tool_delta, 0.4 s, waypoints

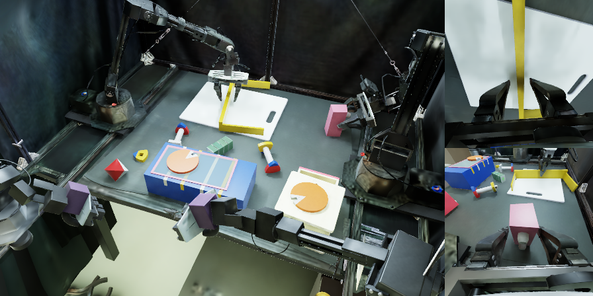R 410 735 932, -90 43 6, 7 1 100, 62. L 18 764 1097, 1 100 0, 99 -1 -17, 45. Camera 800, 0 68 73, 100 0 0

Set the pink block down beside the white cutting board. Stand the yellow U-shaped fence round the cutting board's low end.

R500500501500500500460 L500500501500500499455
